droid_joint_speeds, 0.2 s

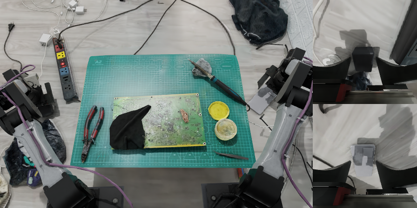R joints -32 171 128 -31 4 15, 452 -512 -198, 19 -20 -96, -73 -69 0, 86. L joints 37 177 132 -28 6 18, 434 552 -226, 30 9 -95, 32 -95 1, 87. Camera -15 9 721, 42 1 -91, -3 -100 -2

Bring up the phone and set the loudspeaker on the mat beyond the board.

[0.00, 0.00, -0.01, 0.00, 0.00, 0.00, 0.00, 0.00, -0.01, -0.03, 0.02, 0.00, -0.04, 0.00]
